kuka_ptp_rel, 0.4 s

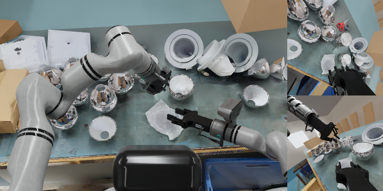R joints 3 89 -109 -92 -63 -40 122, 374 -103 58, 52 79 -33, 68 -61 -41, 47. L joints -87 -96 103 71 116 92 -292, 420 -60 164, 30 -35 -89, 64 -62 46, 14. Camera -82 12 879, 55 -1 -84, -2 -100 0

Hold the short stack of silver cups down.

R: PTP_REL {A1 1.81, A2 3.53, A3 6.67, A4 11.35, A5 1.41, A6 -6.09, A7 -18.27}
R: GRIP(57.2)
L: PTP_REL {A1 -0.96, A2 -2.64, A3 1.20, A4 -5.72, A5 1.74, A6 -3.68, A7 1.47}
L: GRIP(14.3)
